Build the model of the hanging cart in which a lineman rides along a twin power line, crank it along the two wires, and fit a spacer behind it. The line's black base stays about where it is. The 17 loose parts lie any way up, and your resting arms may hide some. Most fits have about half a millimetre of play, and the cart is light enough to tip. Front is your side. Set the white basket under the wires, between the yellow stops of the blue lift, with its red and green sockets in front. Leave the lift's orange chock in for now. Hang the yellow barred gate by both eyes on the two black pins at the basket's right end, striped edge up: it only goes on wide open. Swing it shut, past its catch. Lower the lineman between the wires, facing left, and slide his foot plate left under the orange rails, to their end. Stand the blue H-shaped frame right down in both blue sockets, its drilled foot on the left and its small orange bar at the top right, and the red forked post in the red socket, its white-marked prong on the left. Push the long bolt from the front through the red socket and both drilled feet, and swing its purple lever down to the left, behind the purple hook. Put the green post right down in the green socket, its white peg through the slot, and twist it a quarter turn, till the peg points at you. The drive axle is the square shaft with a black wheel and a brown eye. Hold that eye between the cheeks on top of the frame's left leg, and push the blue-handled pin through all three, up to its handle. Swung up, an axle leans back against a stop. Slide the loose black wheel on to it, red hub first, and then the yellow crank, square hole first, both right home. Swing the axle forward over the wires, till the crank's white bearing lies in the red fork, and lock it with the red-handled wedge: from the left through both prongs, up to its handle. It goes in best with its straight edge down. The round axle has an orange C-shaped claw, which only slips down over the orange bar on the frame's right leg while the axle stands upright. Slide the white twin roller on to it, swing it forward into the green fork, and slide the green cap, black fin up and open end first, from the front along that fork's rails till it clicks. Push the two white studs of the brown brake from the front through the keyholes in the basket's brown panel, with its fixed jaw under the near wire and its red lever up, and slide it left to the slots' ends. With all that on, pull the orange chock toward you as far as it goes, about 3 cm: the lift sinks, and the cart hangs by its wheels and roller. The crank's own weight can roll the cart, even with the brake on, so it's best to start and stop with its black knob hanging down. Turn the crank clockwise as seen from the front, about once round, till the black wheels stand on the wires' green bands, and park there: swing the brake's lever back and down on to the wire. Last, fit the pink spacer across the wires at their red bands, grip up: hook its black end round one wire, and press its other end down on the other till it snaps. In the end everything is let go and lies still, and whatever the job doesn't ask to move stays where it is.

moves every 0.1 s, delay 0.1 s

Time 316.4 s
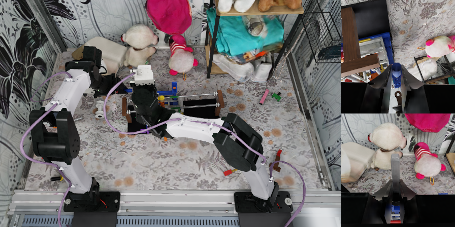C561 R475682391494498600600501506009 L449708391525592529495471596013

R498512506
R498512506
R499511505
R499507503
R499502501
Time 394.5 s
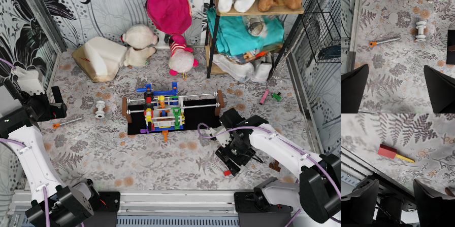C561 R557730317488599492566514574055 L396681358493564576599499510089

R483497507513439515500 L499501502
R484500503512439515500
R485502499511442514500
R485502498511445514500
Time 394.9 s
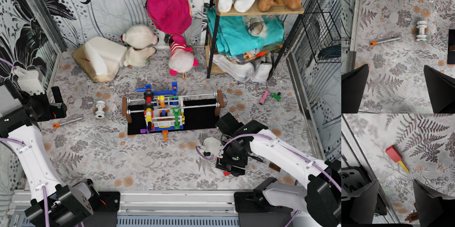C561 R555730317483598492515511598055 L396682358493565576599499510089

R485501498510454513500
R486501499508462512500
R487500500506475510500
R489499501504484508500
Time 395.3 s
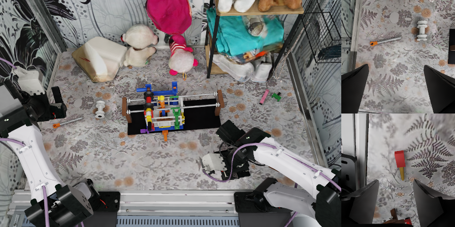C561 R554731316479597490474504596055 L395682358493565576600500510089

R489498501503490507500
R489497502502494506500
R490498502502495506500
R490498502501496505500
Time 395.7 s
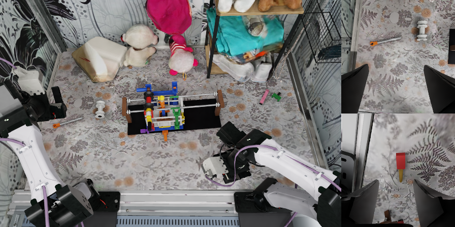C561 R553731315479597490466503594055 L395682358493565576600500510089

R490498502501496505500
R491498502501497505500
R493498502501498504500
R496498502
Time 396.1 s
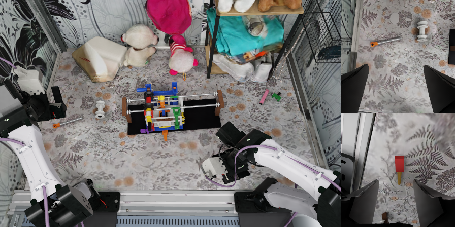C561 R552731315476596489464501593055 L395681358493565576600500510089

R498498502
hold
hold
hold
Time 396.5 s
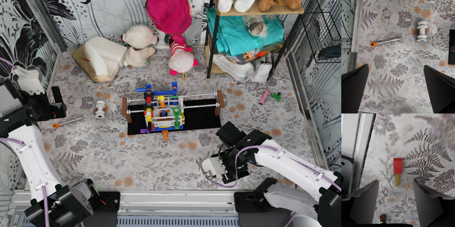C561 R551731316474596489462500593055 L395681358493564576600500510089

R496503505502501501491
R491507509504501503491
R488516510504502504481
R488526507502502503487
R493530499499502500490
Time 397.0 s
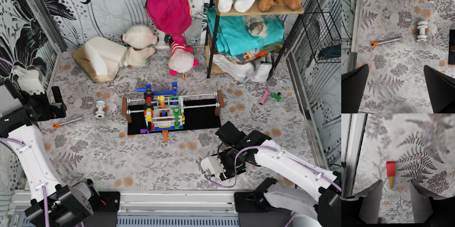C561 R548733318471595493462495592039 L395681358493564576600500510089

R497528494497502498500
R499520493497503498500
R502514493497503497500
R502509495498503498500
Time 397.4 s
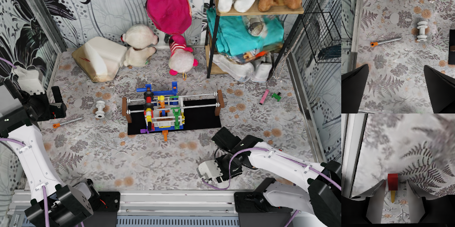C561 R547740316472596491461498592033 L395681358493564576600500510089

R503507496498503498500
R503506497498503498500
R504505497498503498500
R504505497498502498500
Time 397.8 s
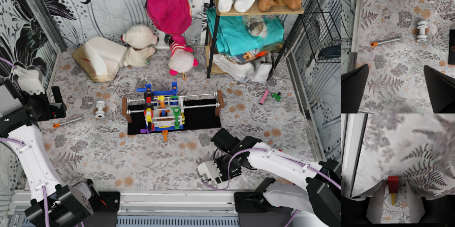C561 R547741316472596491462498592033 L395681358493564576600500510089

R504504497498502498500
R503504497498502498466
R503503497499502498466
R502502499500501499479
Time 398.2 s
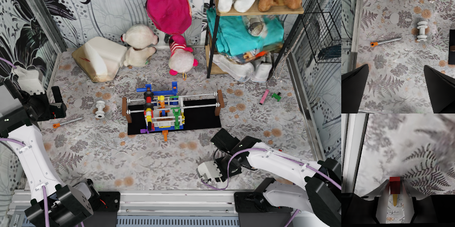C561 R547742316473596490463499593018 L395681358493564576600500510089

R503502498499501499485
R503502498500500499485
R503502498500500499485
R503502498
R503502498
R503502498
R503502498
R503502498
R503502498
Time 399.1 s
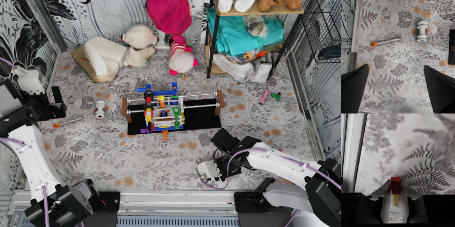C561 R547742316473596490464499593015 L395681359493564576600500510089

R503502498
R503502498
R503502498
R503502498
R503502498
R503502498
R503502498
R506499495498499497490
R509496492497499496490
R504485496498499498490
R498474501501499500490
R472460519509498509490
R443448541518498520490
R426441552523498526490
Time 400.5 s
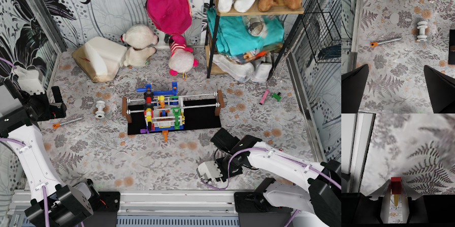C561 R546738315473596489463500593015 L395681359493564576600500510089

R421438554524498528490
R422436550523498527490
R423434547523499526490
R424430546523500526490
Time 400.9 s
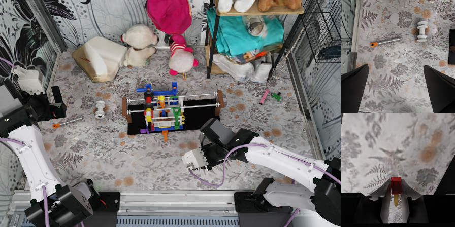C561 R527725327453588505463475589015 L395681359493564576600500510089

R425426547524502526490
R427421548526504526490
R428418549527506526490
R429415549528509526490
